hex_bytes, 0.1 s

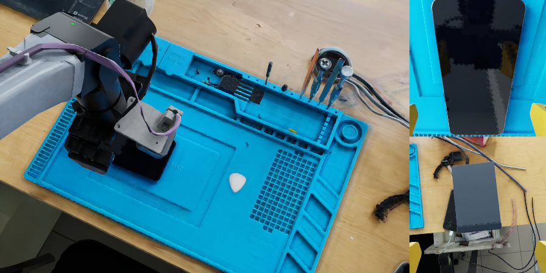R 301 472 -46, 23 88 42, 86 1 -50, 93. L -148 729 284, -1 100 0, -38 -1 -93, 92. Camera 783, -2 94 35, 100 2 0

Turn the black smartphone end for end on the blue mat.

800800800800800800000800800800800800800000
